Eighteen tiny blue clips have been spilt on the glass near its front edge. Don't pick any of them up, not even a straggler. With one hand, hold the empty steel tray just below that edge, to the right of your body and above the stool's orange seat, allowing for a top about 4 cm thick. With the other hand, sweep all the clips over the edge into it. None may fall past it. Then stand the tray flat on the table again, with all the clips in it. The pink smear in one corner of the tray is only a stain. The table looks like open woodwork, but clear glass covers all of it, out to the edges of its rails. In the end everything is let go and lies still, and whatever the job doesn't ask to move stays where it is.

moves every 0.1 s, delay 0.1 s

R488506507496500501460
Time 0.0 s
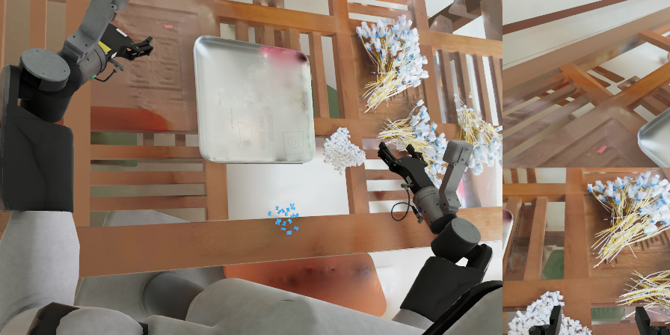C567 R655685304501557582600498500071e608648185 L503685351544556570585499448071e477647222

R477512515491499502460
R471509520492498503467
R473508520492499502486
R472512519491499502495
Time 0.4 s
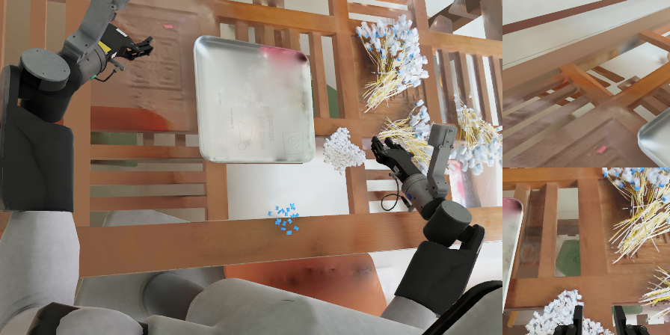C567 R647690309499566575600501500027e608648190 L503685351544556570585499448071e477647222

R472510520492498503500
R473510520491498503500
R473510520491499502500
R473509520492499502500
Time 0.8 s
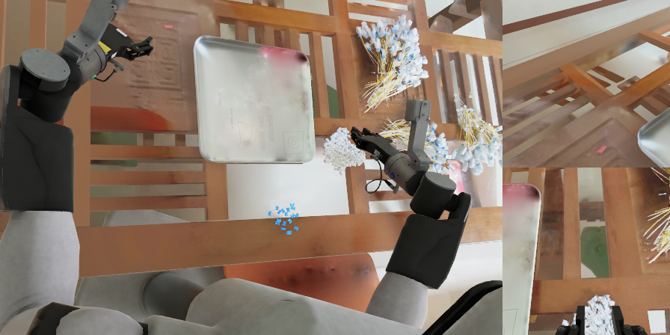C567 R636696316495576565600505501025e608648199 L503685351544556570585499448071e477647222

R472510520491498503500e503496528
R473510520491499502500e503495530
R476508519492499501500
R483504513496499502500
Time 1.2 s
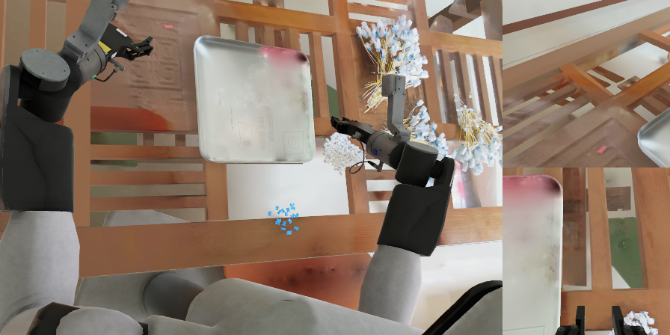C567 R625701322492584553600508502025e608647210 L503685351544556570585499448071e477647222

R488503511497499501500
R488506508495499501500
R486505509496499501500
R490503509497500501500
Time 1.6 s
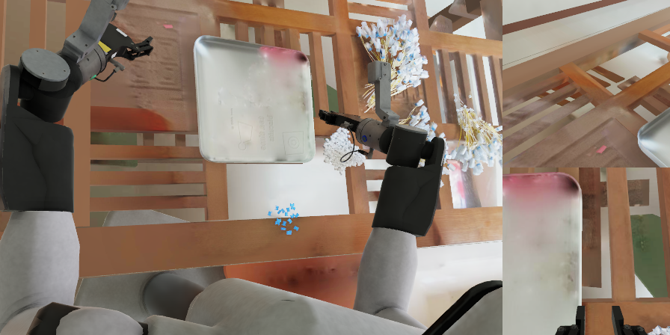C567 R620703326490587548599510502025e607646217 L503685351544556570585499448071e477647222

R492503506497500501500
R494502506
R494502505498500500500
R493502504
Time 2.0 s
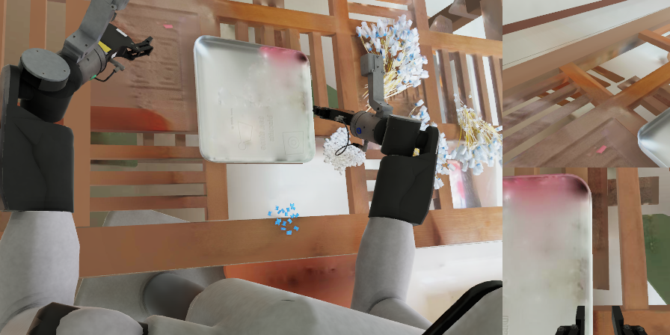C567 R616705328489589545599512502025e606644221 L503685351544556570585499448071e477647222

R494501505498499500500e504497507
R495502504e506497507
R500500502
hold
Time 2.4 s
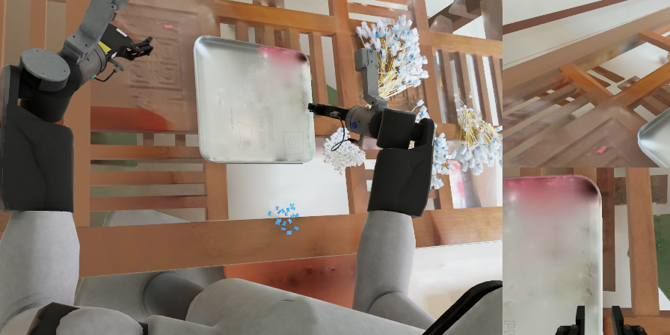C567 R614705330488590543599512503025e606643224 L503685351544556570585499448071e477647222

hold
hold
R501502503
R501504505
R500504506
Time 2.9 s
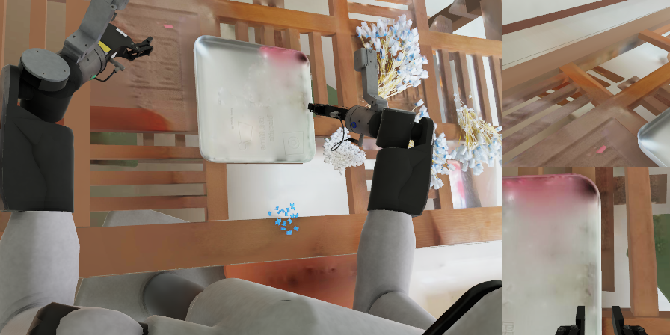C567 R614706330489590542599511503025e607643224 L503685351544556570585499448071e477647222

R500503507
R500504507
R500505505
R499506503
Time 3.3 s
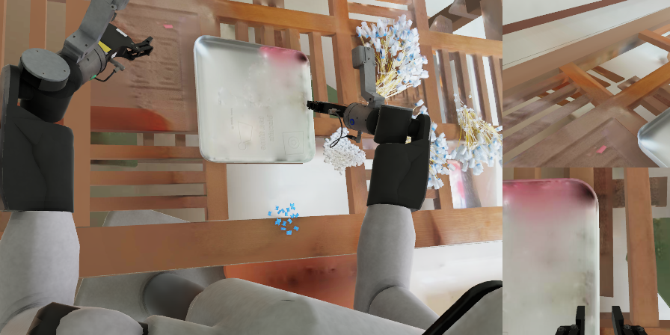C567 R615708332489590542599511503025e606642227 L503685351544556570585499448071e477647222

R499507502e506498502
R499507502e507498502
R503507501
R501505501
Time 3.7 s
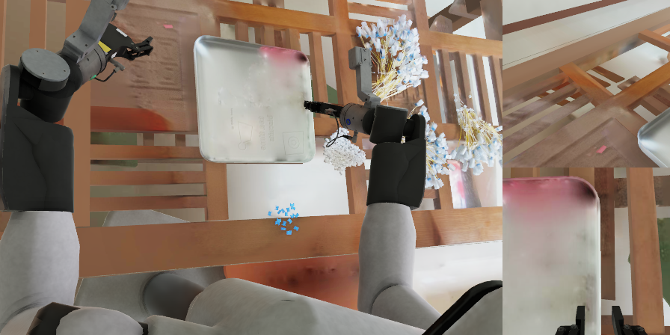C567 R614711333488590542599512502025e608642227 L503685351544556570585499448071e477647222

R500503501
R500502501
R500502501
R500503501
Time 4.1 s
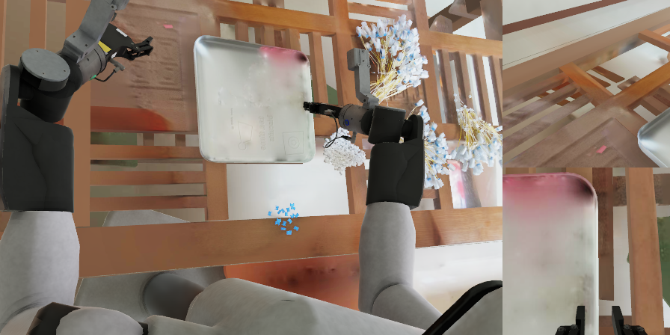C567 R615712333489590542599511503025e608641228 L503685351544556570585499448071e477647222

R499503501
R499502501
R500500500
R500500500
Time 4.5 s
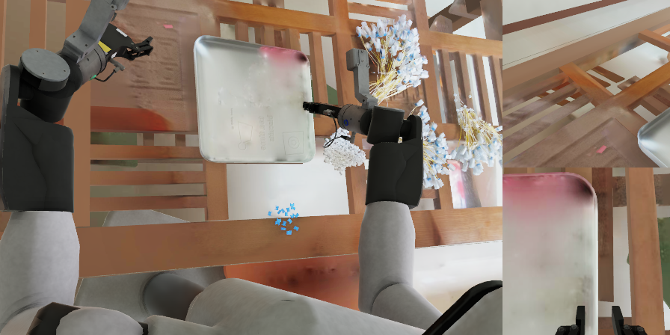C567 R615713334489590542599511503025e608641228 L503685351544556570585499448071e477647222

hold
hold
R500500500500500500475
R500500500500500500475
R500500500500500500488
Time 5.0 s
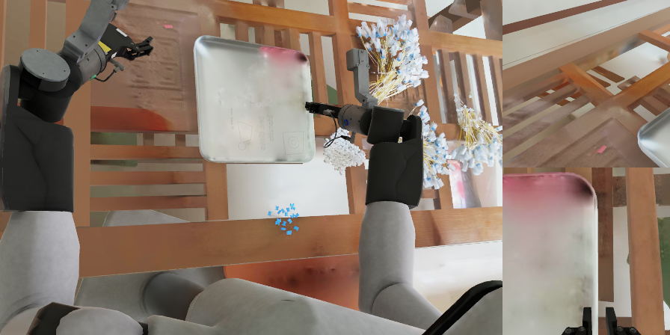C567 R615713334489590542599511503007e608641228 L503685351544556570585499448071e477647222

hold
hold
hold
R500496500
R500492500500500501499
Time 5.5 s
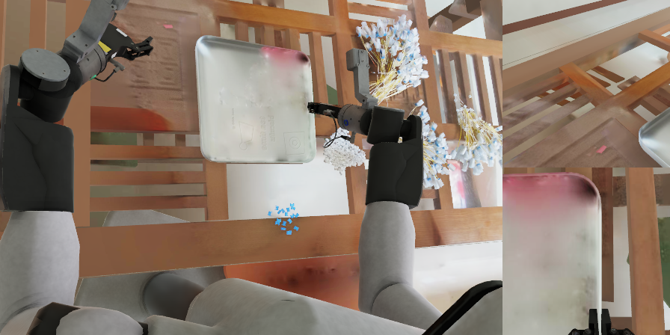C567 R615713333489590542599511503002e608641228 L503685351544556570585499448071e477647222

R500484499
R501479497
R502476494
R502475489
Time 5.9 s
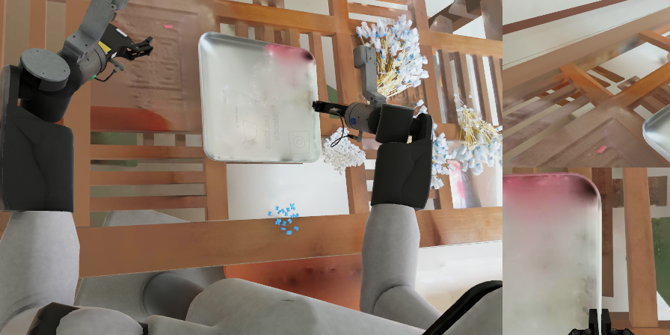C567 R615707332488590542599512502002e609642226 L503685351544556570585499448071e477647222

R501485493
R500495498
hold
hold
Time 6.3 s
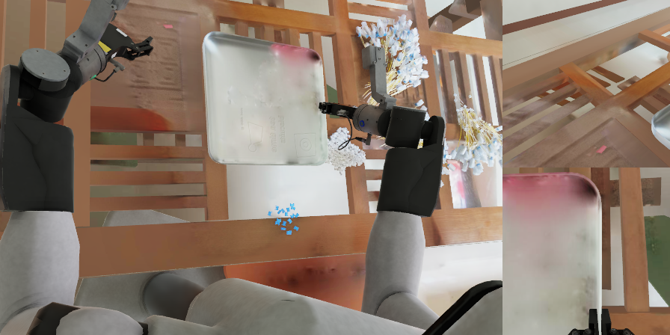C567 R616702330488590542599512502002e611643223 L503685351544556570585499448071e477647222

R498499501
R498499501
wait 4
R504500488 L505501497500503502500
R508500476 L510501494501506503500
R513502466 L514501491502509504500
R513502464 L515503490501510505500
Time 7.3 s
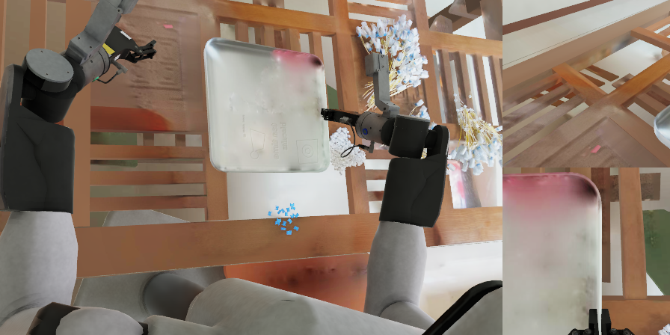C567 R617701326487589543599513503002e612644219 L505685350545557569583501444071e476647222

R514502463499500499499 L516503490501510506500
R508503477 L510501494501506504500
R508502477 L511502493501507504500
R511500470 L514502490501510505500
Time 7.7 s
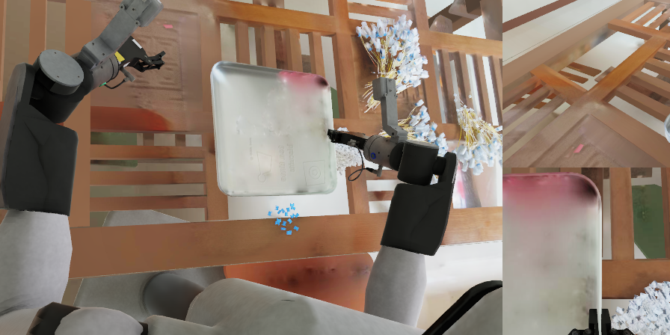C567 R621701313487590542599512504002e611647207 L511686346550559564575508434071e472646222

R515502463499500500499 L517502488501511505500
R510503475 L511502493501507504500
R511502476 L512502493501507504500
R511500470 L515502491501509505500
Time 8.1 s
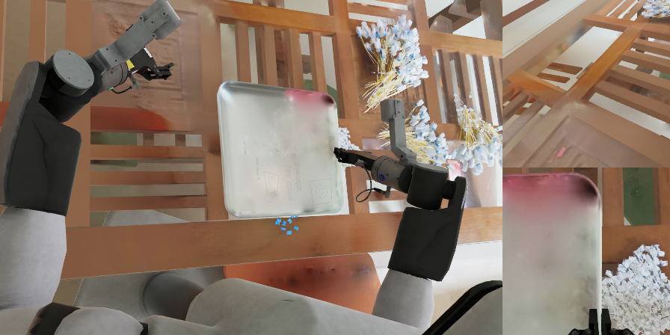C567 R625701302487590542599513504002e614647197 L517687342553562558565513426071e469645223

R515502463499499499499 L518502489502511506500
R509502475 L511500493502507504500
R509502475e493499480 L512500493501507503500
R509500469e490498474 L515502491501510505500
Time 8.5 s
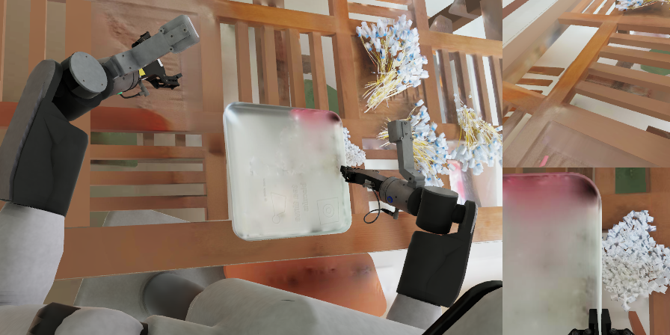C567 R629701291487590542599512505002e615646187 L522688339556564553555519419071e466644224

R511502463 L518502490502512506500
R508502475 L511500494501507504500
R507502474 L511500493501507503500
R507500469 L515501491502510505500
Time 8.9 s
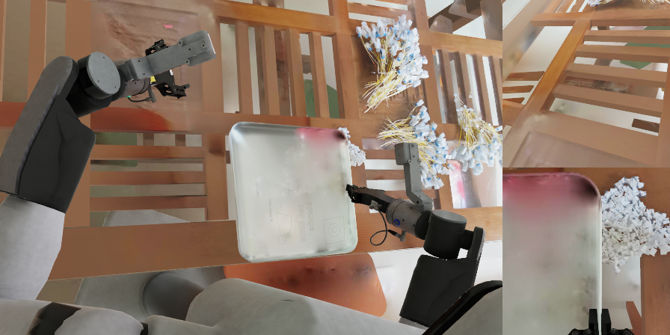C567 R632701280486590542599513505002e613645177 L527689335558567546543523413071e464643227

R510502461 L517502490502511506500
R507502474499500499499 L512500494501507503500
R505502474 L511500493501507503500
R505501468e487491476 L514501491502509505500
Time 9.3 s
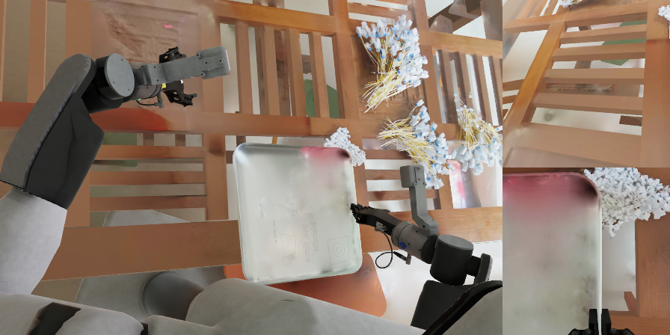C567 R634700268487590542599512505002e611642167 L533690332559570540530527409071e462642229

R507502460e484488472 L517501489502511506500
R504502473 L512500493501507503500
R503502474 L511501494501507503500
R503501468 L514502490501510505500
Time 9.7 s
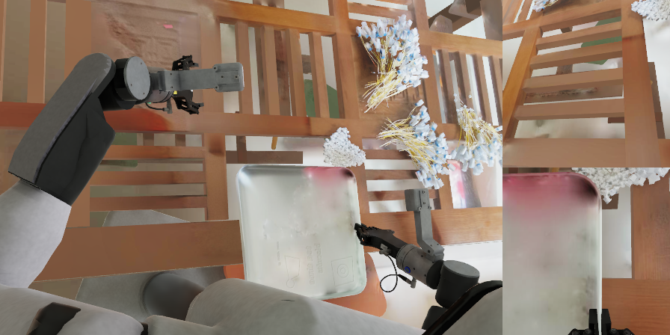C567 R636700257487590542599512506002e607638159 L538691328559573535518530406071e461641232

R504503460 L517502489502511506500
R503502473 L511501494502507504500
R502502473 L511501493501507503500
R502500468 L513502490501510505500
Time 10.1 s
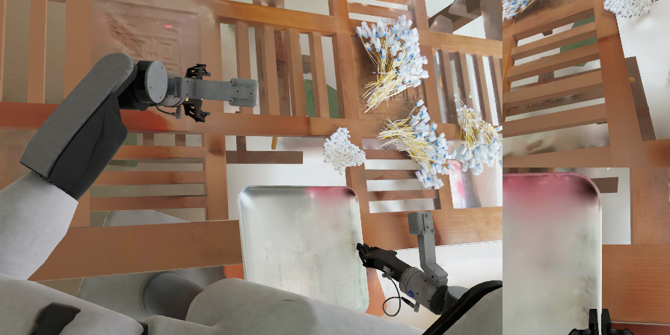C567 R637700245487590542599512506002e602633151 L543692324558576529504533406071e460641236

R502502459e489477474 L516503488502511506500
R502502473e496482482 L510501494501507504500
R503503471 L511501492501507503460
R503501467 L513503491502509505460
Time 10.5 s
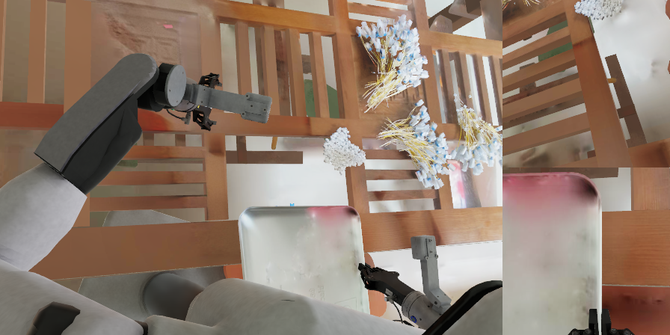C567 R637701235487590542599512505002e599627144 L548693320556580523491534406071e461640240

R503502459 L516504487501511506460
R502502472 L510501493501507503468
R502502472e497481487 L510501494501507503480e498495514
R502501467e496476484 L512504490501510505493e499494518
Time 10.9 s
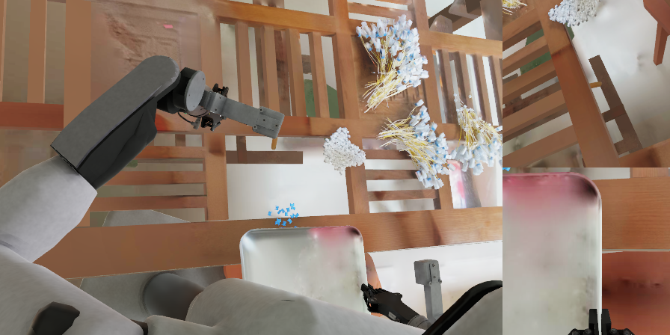C567 R638700223487590542599512506002e594620138 L553694316553583518477534409010e462640244

R504503457 L515504489502511506500
R502503471 L509502493502507504500
R502505471 L511502492501507504500
R502506467 L513503489501510505500
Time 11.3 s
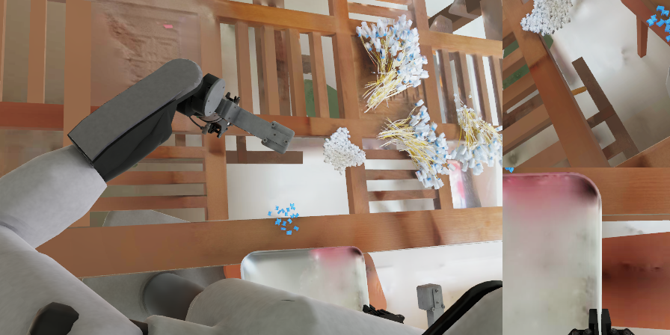C567 R639700211487590542599512506002e591612133 L557696312549586513463534413004e463639250

R503509458e497478489 L518503487502512505500e505494522
R502506474e503483492 L510502493501507503500e500492518
R501518481 L509502493502508505500
R501529487 L513505489502511507500
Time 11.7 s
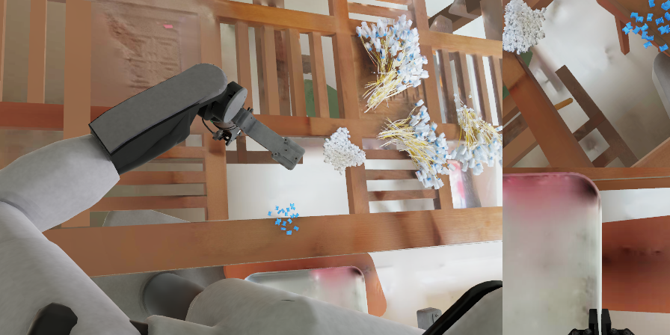C567 R639703200487590542599512505002e590607131 L562697308545589508450533420004e465637256

R500529488 L517503487501510505500
R501529495 L516503488502510505500e510493521
R501534499 L516504486502512506500e511490525
R501531500e512514507 L513504489502511506500
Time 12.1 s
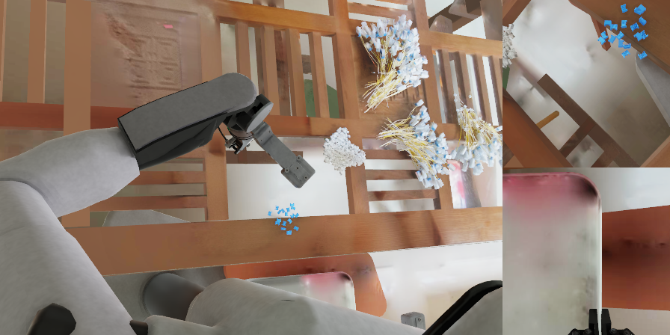C567 R639715196487590541599512505002e592611132 L568699302538592504436529429004e470636263

R501530505e513515508 L515504488502512506500
R500533509 L518505484502514507500
R499526509 L515503487502511505500e516490521
R500513520 L515504487502510505500e517487523
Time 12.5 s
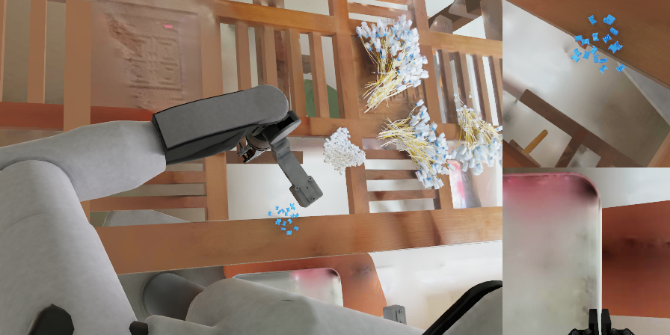C567 R639728199487590541599512505002e596617136 L574701296530595500422525442004e477634269

R500506531 L514506488503513508500
R500502529 L514504488501511506500
R500501529 L515503488502511505500
R500501531 L516505485502513507500e528485519
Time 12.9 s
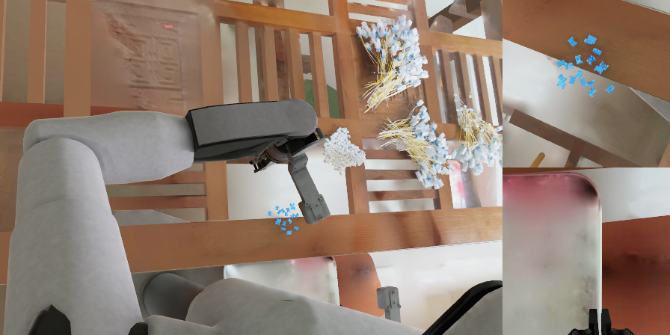C567 R638730208487590541599512505002e597622140 L579703291521598498412519456004e485630276

R500499529 L515504486501510505500e524482520
R500499527 L513503492504511506500
R500500524 L514506488503513507500
R500499521 L515504487502511505500
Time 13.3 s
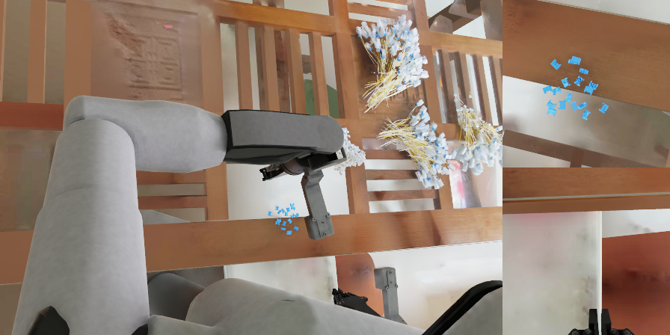C567 R638731219487590541599512505002e599626143 L585705285512599498405511472004e495626281

R502500510 L511503491502508505500e525484511
R502501502 L509503491501507504500e524480512
L509502497503507504500
L506502497502506503500
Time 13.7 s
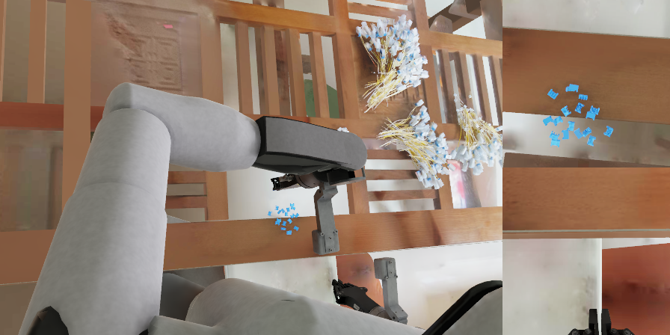C567 R638730223487590542599512505002e600628145 L590706280506600498402505483004e506621284

L506502495501505502500
L505502496501504503500e516485507
L505502496501504503500e518481508
L505500502503505502500
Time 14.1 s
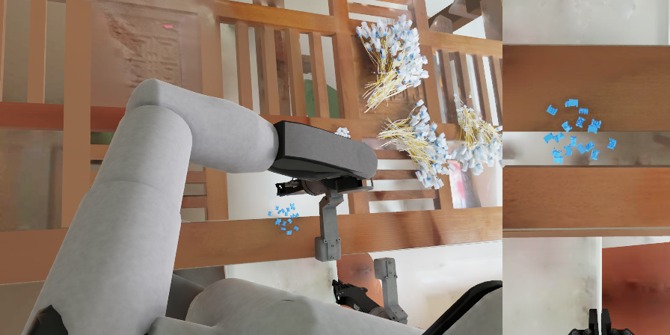C567 R638730223487590541599512505002e600628145 L592707277502600498401502490004e512618284

L504501499501504502500
L502501498
L501500499e504494502
Le502494503
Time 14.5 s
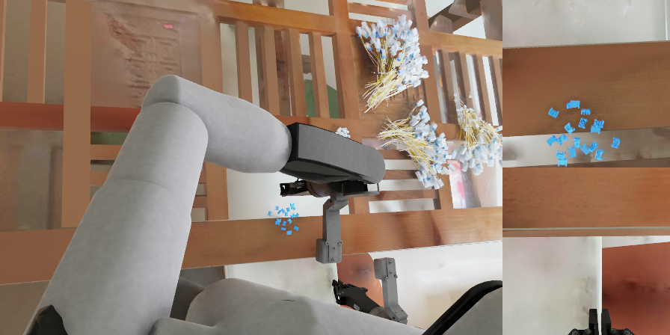C567 R638731223487590541599512505002e600628145 L593708276500600499400500494004e516615285

L500499503
hold
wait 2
L503502501500502500500
L505503501500503500500
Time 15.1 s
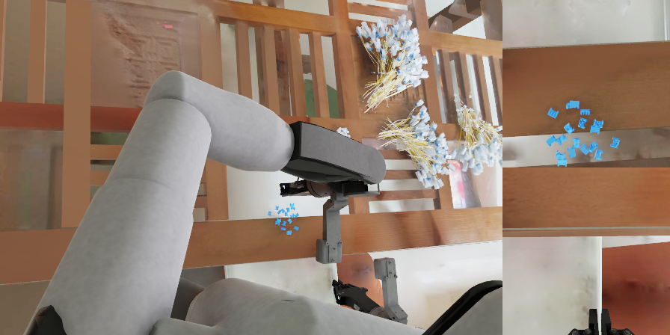C567 R638731223487590541599512505002e600628145 L593708277500600499400500495004e517614285

L507503501501504500500
L507503501501504500500e511491500
L507503501500504500500e512490501
L506503505501504500500
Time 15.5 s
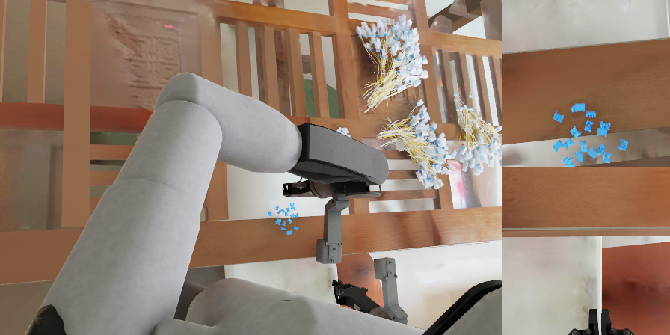C567 R638731223487590541599512505002e600628145 L596709276500600499400500500004e520613284

L506503503501504500500
L506503501500504500500
L505505500500503500500
L503507501
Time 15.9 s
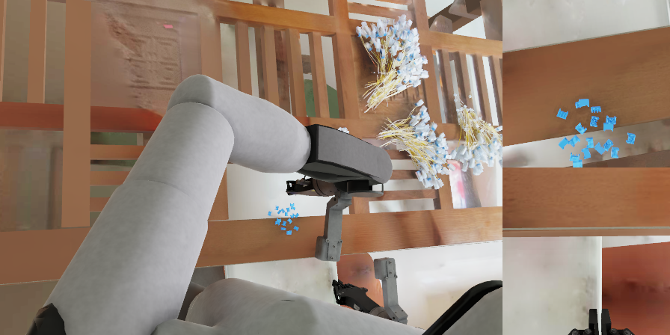C567 R638731223487590541599512505002e600628145 L598710278500600500400500506004e523612283

L502507499500502500500
L503507499
L503508499500502500500
L503508499500503501500
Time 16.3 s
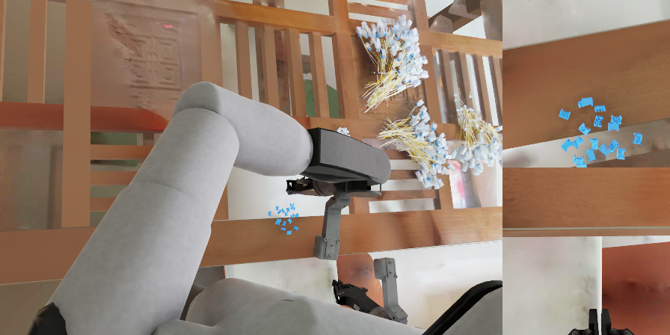C567 R638731223487590541599512505002e600628145 L599712278500600500400500508004e525612282

L502505496
L502505489496498499500e499508494
L501502496e500500500
L500501502
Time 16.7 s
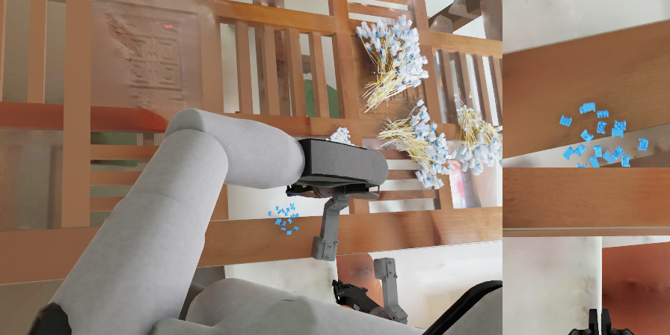C567 R638731223487590541599512505002e600628145 L600715277500600500401500510004e524620277

L500502500
L499503499
L500502499
L501502499
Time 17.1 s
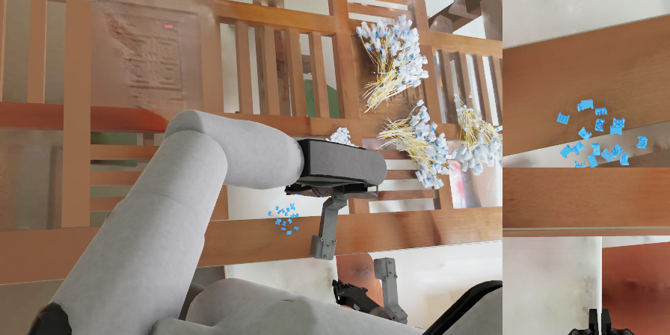C567 R638731223487590541599512505002e600628145 L600715278500600501401500510004e524620277

L500503498
L500500500
hold
hold
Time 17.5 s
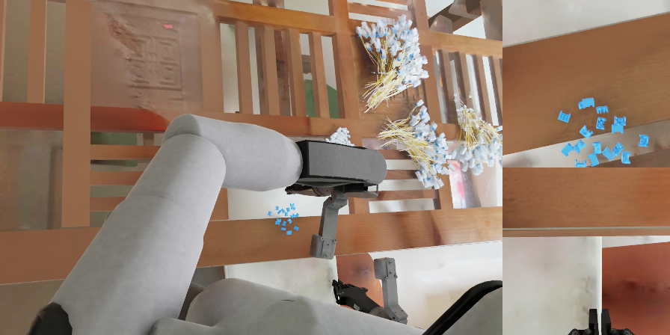C567 R638731223487590541599512505002e600628145 L600715279500600501401500510004e524621276

hold
hold
L500499497
L500498496
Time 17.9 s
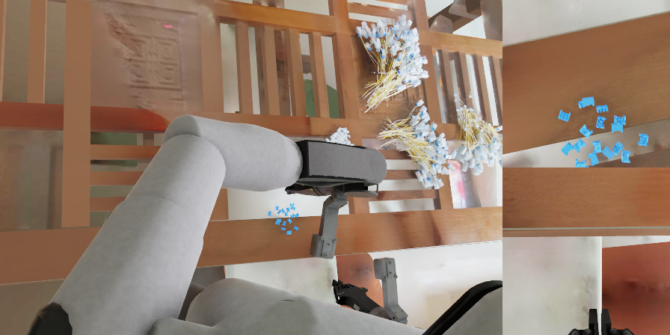C567 R638731223487590541599512505002e600628145 L600715279500600500401500510004e523622276

L499499485
L497500476
L496501466e498499502
L496501463e500498502
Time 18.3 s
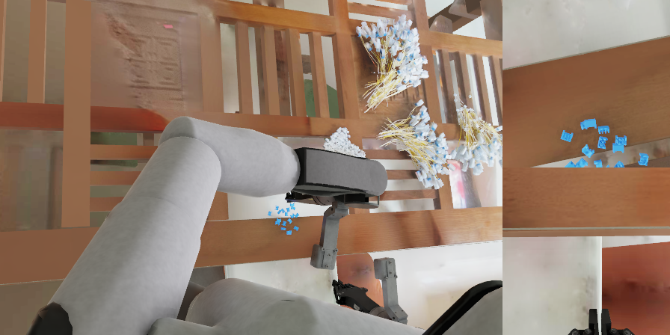C567 R638731223487590541599512505002e600628145 L600715271500600500400500509004e522623275

L497500473
L497500471
L496501465
L497501467
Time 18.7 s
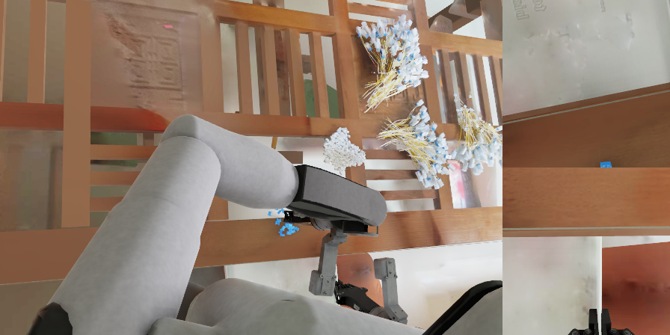C567 R638731223487590541599512505002e600628145 L598715260500600501400500509004e522623275

L497500467e503504494
L497500465e500511488
L497500467
L497500465
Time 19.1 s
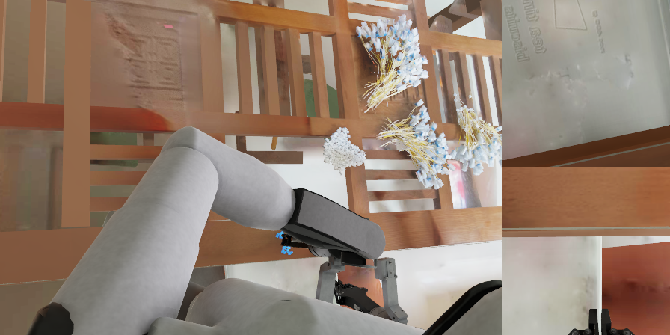C567 R638731223487590541599512505002e600628145 L597715247500600502401500510004e522626271

L497499464
L499492483
L502484509
L502488533502498499500
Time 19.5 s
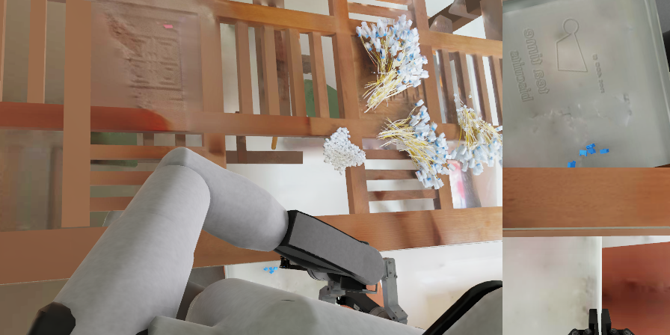C567 R638731223487590541599512505002e600628145 L596713238500600499401500510004e521630267

L498497538502497499500
L495501531500497500500e496485519
L496501532500496500500e498482520
L496500540502496500500
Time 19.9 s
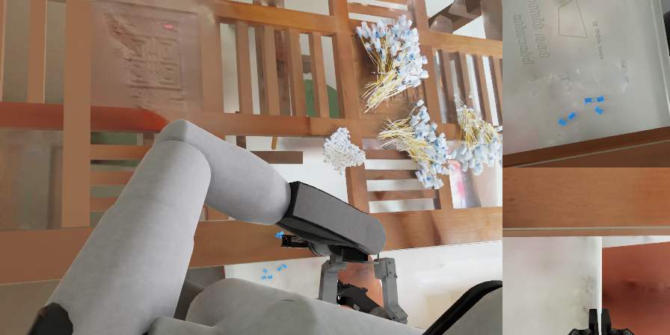C567 R638731223487590541599512505002e600628145 L596712248501600498400501507004e519626274

L495501534501496501500
L496501532501496500500
L496501535501496500500e497486513
L496500532500496501500e499484514
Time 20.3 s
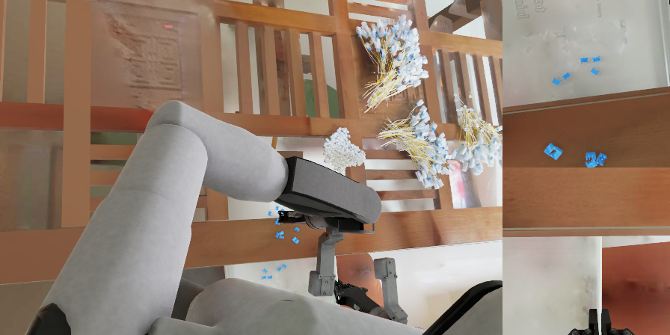C567 R638731223487590541599512505002e600628145 L594712263501600499400501501004e517621279

L496500532502496501500
L496501529501495500500
L497506517500497500500
L500510507
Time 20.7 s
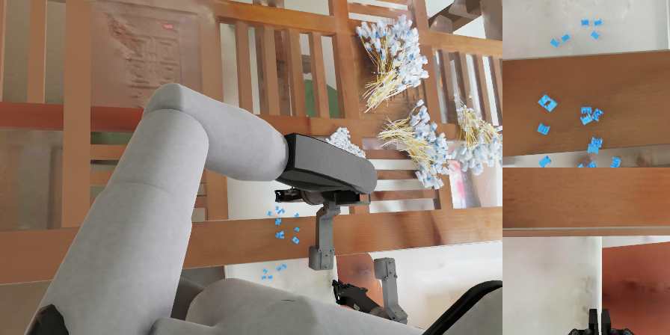C567 R638731223487590541599512505002e600628145 L592713274500600500400500495004e517618283

L501508489e506497499
L501503477e506497500
L502499470
L502500464
